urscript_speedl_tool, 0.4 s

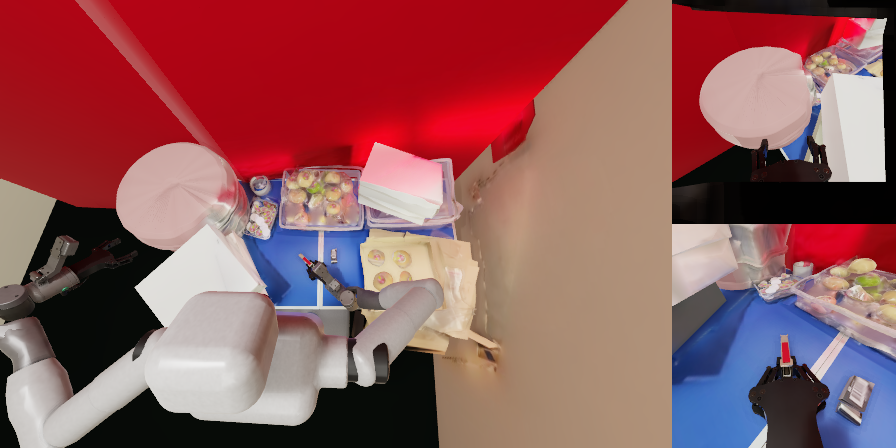R -126 1103 166, -67 40 62, 68 0 73, 16. L -702 792 173, 41 61 68, 85 0 -52, 72. Camera 1126, -1 95 31, 100 1 0

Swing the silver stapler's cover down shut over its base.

speedl(in_tool([0.001, -0.001, 0.001, 0.02, 0.00, 0.00]), a=5) # right
rq_move(134) # right
speedl(in_tool([0.000, 0.000, 0.000, 0.00, 0.00, 0.00]), a=5) # left
rq_move(0) # left
